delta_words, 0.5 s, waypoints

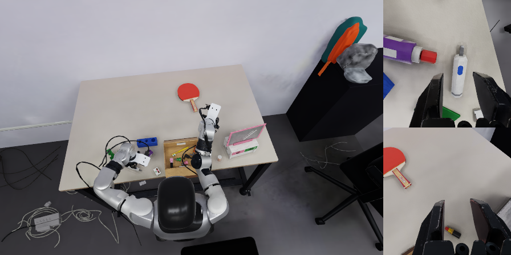R 106 841 592, 32 61 73, 91 3 -42, 30. L -297 986 401, 1 100 1, -28 1 -96, 33. Camera 1051, -1 84 54, 100 1 0

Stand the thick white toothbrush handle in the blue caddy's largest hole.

R left 4 down 30 away 12 tipaway 3 ccw 14 tipright 18 open 1 L left 8 down 5 near 3 tipnear 1 cw 3 tipleft 1 open 1
